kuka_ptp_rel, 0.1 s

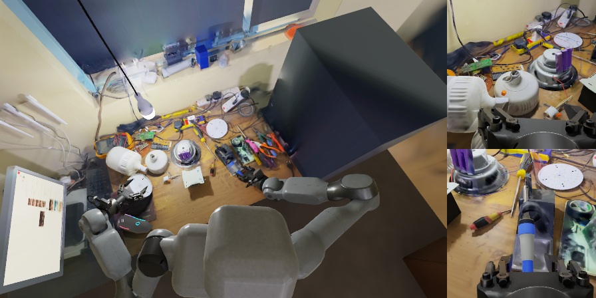R joints 26 37 -107 118 83 -2 24, 415 -70 80, 46 49 -74, 73 -69 0, 53. L joints 97 -68 -89 -115 -5 30 72, 287 453 197, 74 -30 -61, -37 -93 1, 89. Camera 64 10 1311, 36 1 -93, 5 -100 0

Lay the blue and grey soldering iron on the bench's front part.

R: PTP_REL {A1 -0.65, A2 0.91, A3 0.31, A4 -0.89, A5 0.25, A6 0.34, A7 0.07}
R: GRIP(51.0)
